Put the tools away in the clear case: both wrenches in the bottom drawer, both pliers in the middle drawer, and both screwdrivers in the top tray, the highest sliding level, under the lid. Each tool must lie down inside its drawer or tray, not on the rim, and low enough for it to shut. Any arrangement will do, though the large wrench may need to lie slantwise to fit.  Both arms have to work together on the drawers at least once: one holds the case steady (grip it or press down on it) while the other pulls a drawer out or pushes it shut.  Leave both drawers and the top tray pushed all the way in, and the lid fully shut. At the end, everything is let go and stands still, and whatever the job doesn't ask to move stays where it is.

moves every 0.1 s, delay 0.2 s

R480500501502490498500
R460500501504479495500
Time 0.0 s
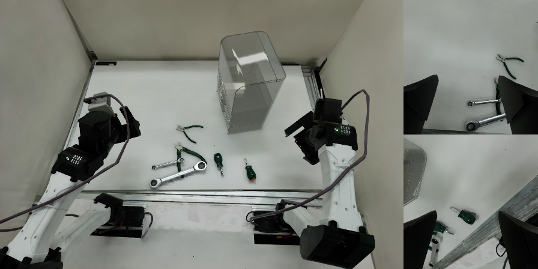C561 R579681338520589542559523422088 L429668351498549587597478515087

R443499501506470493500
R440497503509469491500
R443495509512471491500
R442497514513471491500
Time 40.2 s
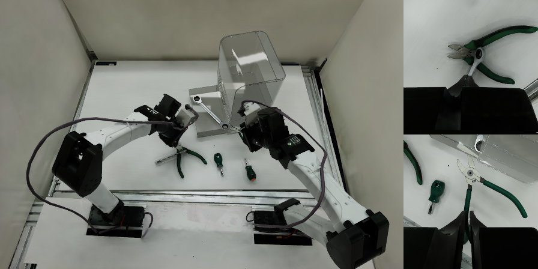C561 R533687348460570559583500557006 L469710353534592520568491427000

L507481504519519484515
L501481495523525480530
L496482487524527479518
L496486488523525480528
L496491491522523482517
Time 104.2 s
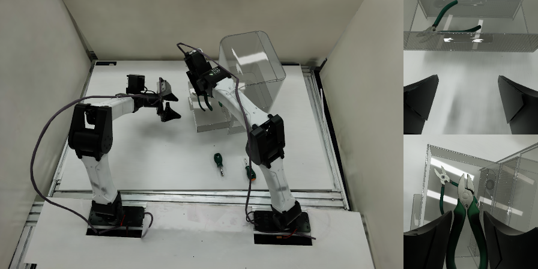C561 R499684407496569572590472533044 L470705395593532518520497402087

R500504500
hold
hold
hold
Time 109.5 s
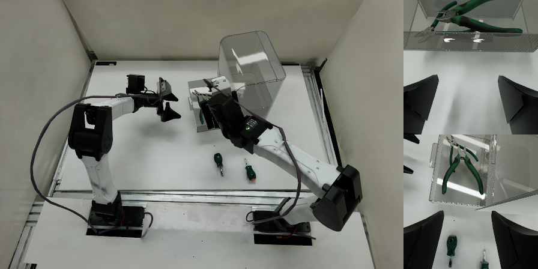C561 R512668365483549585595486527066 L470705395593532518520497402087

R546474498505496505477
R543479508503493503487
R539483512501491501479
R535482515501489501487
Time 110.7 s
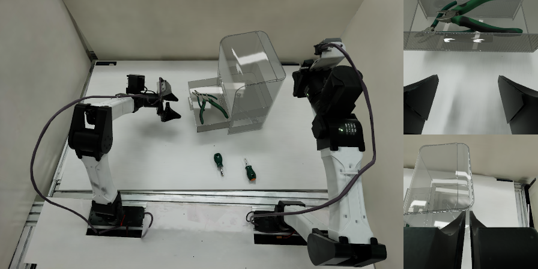C561 R564627375488517598599500512005 L470705395593532518520497402087

R480524545502495499500
R486520528504496499500
R490528515502496499500
R492544509498497499500
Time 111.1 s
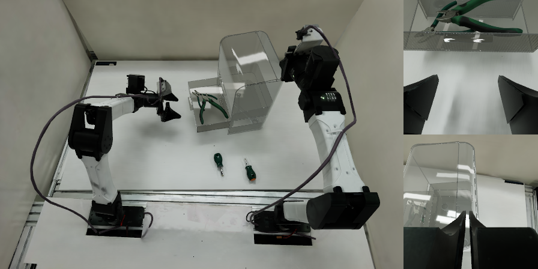C561 R560635393483521596599501517004 L470705395593532518520497402087

R492541506497497499500
R492528505498497499500
R493515504499497499500
R492515504498497499500
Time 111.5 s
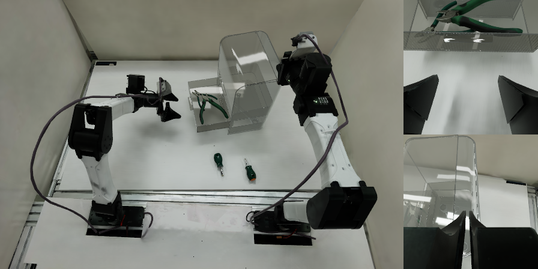C561 R559642395483520597599501517004 L470705395593532518520497402087

R492517503498497499500
R492517503498497499500
R493516503497497499500
R495515502496498499500
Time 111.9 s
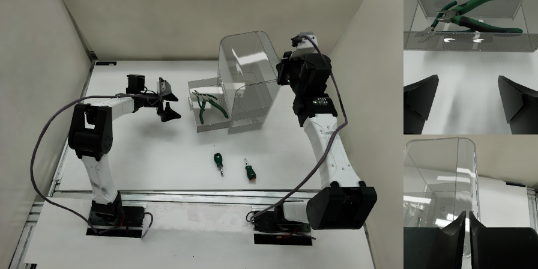C561 R559642395483518597598500517004 L470705395593532518520497402087

R496514501496498499500
R497514501496499499500
R498514501496499500500
R499514501495500500500
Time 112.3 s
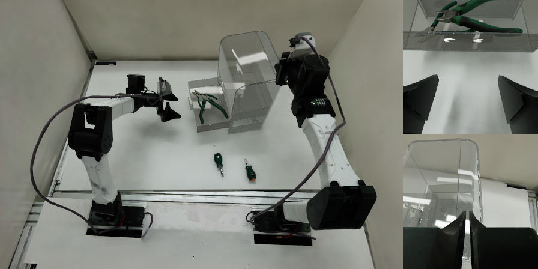C561 R558642396482517597598499518004 L470705395593532518520497402087

R500513501495500500500
R500513500495500500500
R500513500495500500500
R500513499495500500500
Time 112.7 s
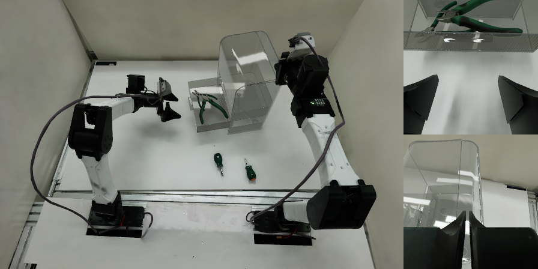C561 R558642396482516597598499519004 L470705395593532518520497402087

R500513499495500500500
R500512499495500500500
R500512499495500500500
R500511499495500500500
R500511499496500500500
R500511499496500500500
R500511498496500500500
R500511498496500500500
R500511498496500500500
R500511498496500500500
R500511498496500500500
R500511498496500500500
R500511498496500500500
R500511498496500500500 L509500502
R500511498496500500500 L518500504
R500511498496500500500 L526500507
R500511498496500500500 L531501508
R500511498496500500500 L531502512
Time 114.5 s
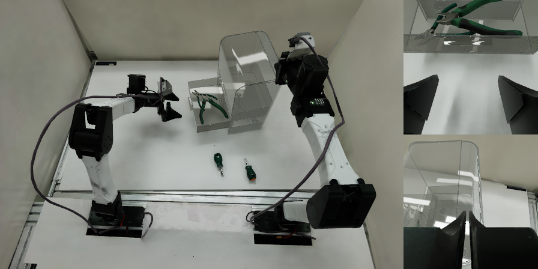C561 R558642397482516597598499519004 L471705395593532518520498402087

R500511498496500500500 L529505514
R500510498496500500500 L529506515498497501500
R500511498496500500500 L531506515498497501500
R500511498496500500500 L538505516498497501500
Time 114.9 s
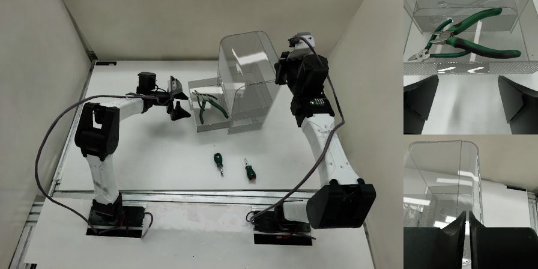C561 R558642397482516597598499519004 L482704396594532516517499402087

R500511498496500500500 L543505517499497501500
R500511498496500500500 L549505517
R500511498496500500500 L550505516
R500511498496500500500 L550505516
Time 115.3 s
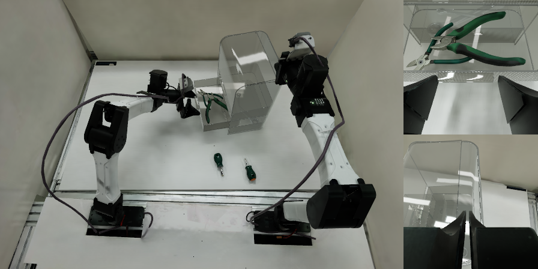C561 R558642397482516597598499519004 L492704399593533516518498402087

R500511498496500500500 L549505516
R500510498496500500500 L542505514
R500510498496500500500 L535505512
R500511498496500500500 L526506510
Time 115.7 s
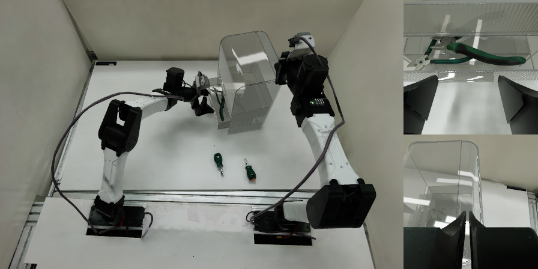C561 R558642397482516597598499519004 L507704402593533516518498402087

R500510498496500500500 L521506510
R500511498496500500500 L520506509
R500511498496500500500 L520507508
R500510498496500500500 L516507505
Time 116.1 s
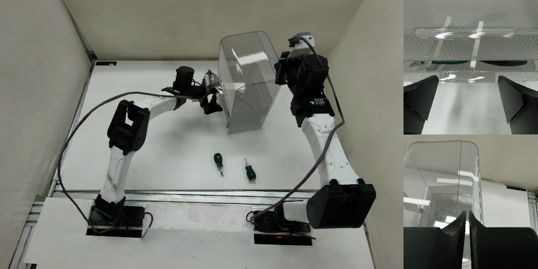C561 R558642397482516597598499519004 L515704404593533517518499402087

R500511498496500500500 L511508503
R500511498496500500500 L506508502
R500511498496500500500 L505508502
R500511498496500500500 L506508502
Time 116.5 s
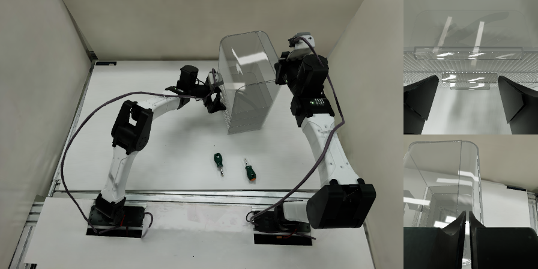C561 R558642397482516597598499519004 L518704405593533518519499402087

R500511498496500500500 L505507502
R500510498496500500500 L505506501
R500511498496500500500 L505503501
R500511498496500500500 L506499500
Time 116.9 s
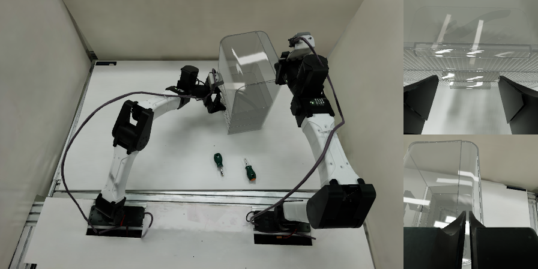C561 R558642397482516597598499519004 L518706406592534518520497402087

R500510498496500500500 L506497500
R500510498496500500500 L506497500
R500511498496500500500 L505497500503501499500
R500511498496500500500 L505497500503501499500
R500511498496500500500 L505497500503501499500
R500510498496500500500 L505497500
R500511498496500500500 L505497500503501499500
R500511498496500500500 L505497500503501499500
R500510498496500500500 L490496496498500497500
R500511498496500500500 L475496492493498496500
R500511498496500500500 L473495490482495493500
R500511498496500500500 L472490490472492490500
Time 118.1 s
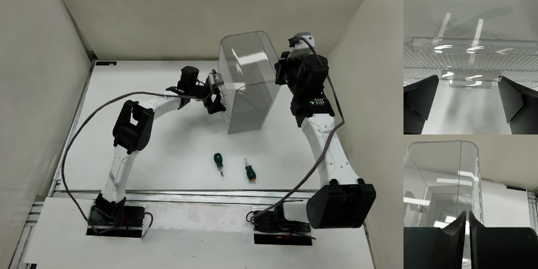C561 R558642397482516597598499519004 L518707406592535518521495402087

R500511498496500500500 L477474496470490487500
R500510498496500500500 L480469500469490486500
R500511498496500500500 L482472497469490486500
R500511498496500500500 L484474495468491487500
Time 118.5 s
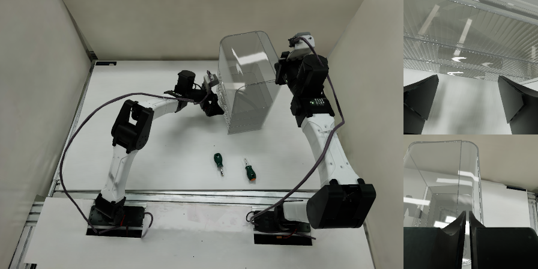C561 R558642397482516597598499519004 L515711403592534517528471408087

R500511498496500500500 L484476496468491487500
R500511498496500500500 L483479496467492487500
R500510498496500500500 L482481497466492487500
R500511498496500500500 L481484497464491487500
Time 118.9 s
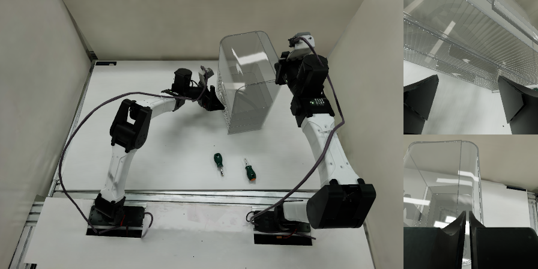C561 R558642397482516597598499519004 L514707403594530518532447422087

R500511498496500500500 L481488497463492487500
R500511498496500500500 L481491496461492487500
R500511498496500500500 L481494496460493488500
R500511498496500500500 L481497497460493488500
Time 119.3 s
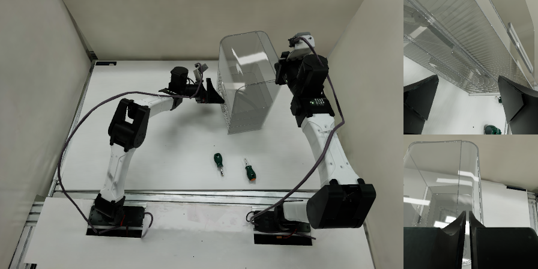C561 R558642397482516597598499519004 L513702403595525519531420448087

R500511498496500500500 L482501497460493489500
R500511498496500500500 L483504497461493489500
R500511498496500500500 L487506498468495491500
R500511498496500500500 L491505500474496493500
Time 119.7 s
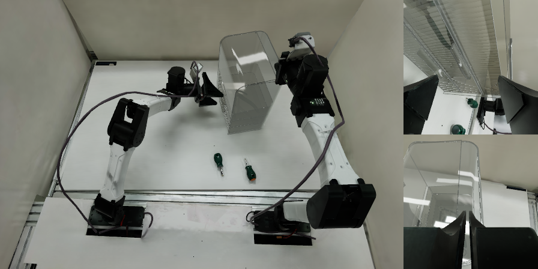C561 R558642397482516597598499519004 L513699402596521518524405480087

R500511498496500500500 L499504503484498496500
R500511498496500500500 L505502504491499498500
R500511498496500500500 L503500504496500499500
R500510498496500500500 L500497504
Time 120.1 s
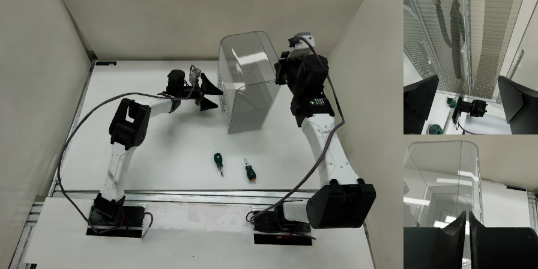C561 R558642397482516597598499519004 L513700403596520518519402504087

R500510498496500500500 L495497503
R500511498496500500500 L491498505
R500511498496500500500 L489500505
R500511498496500500500 L489500505
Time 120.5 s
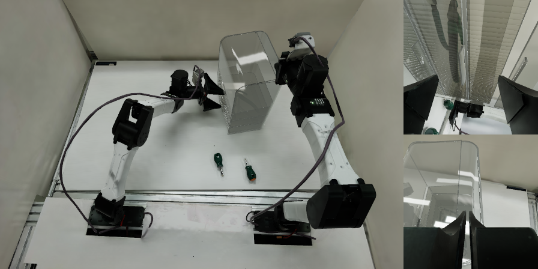C561 R558642397482516597598499519004 L516700402597519517518402505087

R500511498496500500500 L491500503
R500511498496500500500 L492500503
R500511498496500500500 L493500502
R500510498496500500500 L495500501
R500511498496500500500 L498499499
R500511498496500500500 L500498497
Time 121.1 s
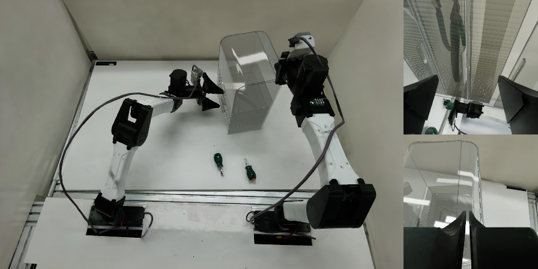C561 R558642397482516597598499519004 L515700404596519518519402507087

R500511498496500500500 L501498497
R500510498496500500500 L501498497
R500510498496500500500 L501498497
R500510498496500500500 L501498498
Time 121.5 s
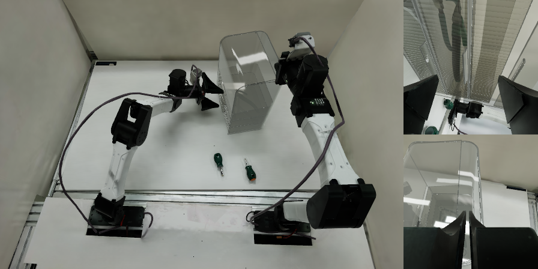C561 R558642397482516597598499519004 L514701404596520518519402507087

R500511498496500500500 L501498498
R500511498496500500500 L501498498
R500510498496500500500 L501498499
R500511498496500500500 L501499499
R500511498496500500500 L502497497
R500511498496500500500 L503495495
R500511498496500500500 L503492495
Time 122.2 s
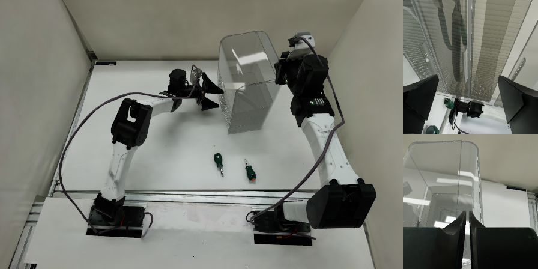C561 R558642397482516597598499519004 L514701403596520518519402507087

R500511498496500500500 L502487497
R500510498496500500500 L503479498
R500510498496500500500 L503475499
R500511498496500500500 L503477499
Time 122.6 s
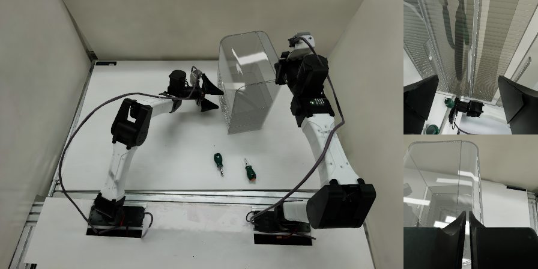C561 R558642397482516597598499519004 L514702403596520517519402508087

R500511498496500500500 L503481500
R500511498496500500500 L503485500
R500511498496500500500 L503487500
R500511498496500500500 L506487501
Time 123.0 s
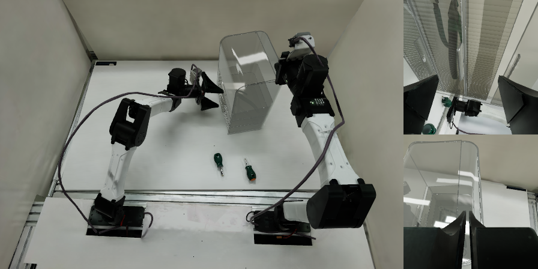C561 R558642397482516597598499519004 L514699403596520517519402508087

R500510498496500500500 L508487501
R500510498496500500500 L510488502
R500510498496500500500 L511487504
R500511498496500500500 L510489507503499499500
